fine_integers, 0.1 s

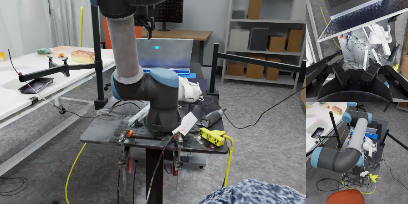R 329 -4 324, 3 -1 -100, -67 -75 -1, 85. Camera -928 379 534, 87 -31 -39, -34 -94 0
32945,-380,32442,-29312,11167,-434,8495

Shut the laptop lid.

33190,-728,32207,-29389,10953,-432,8495
